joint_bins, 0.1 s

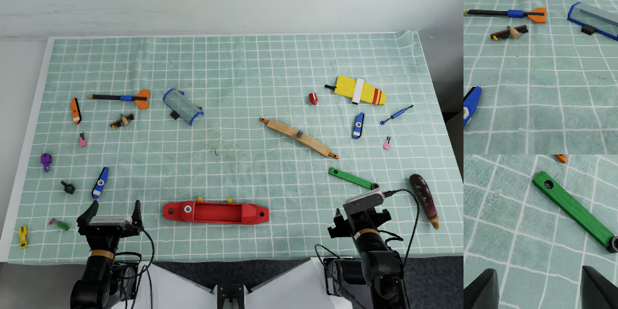R joints -2 25 -15 -6 44 -20, 156 -313 120, 64 -9 -76, 25 -91 32, 49. L joints -3 0 2 2 23 -5, 175 294 122, 92 -2 -38, -2 -100 1, 103. Camera 6 0 928, 36 -1 -93, -2 -100 0

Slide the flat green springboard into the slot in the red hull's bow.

126 129 128 130 128 124 123 128 128 128 128 128 128 255
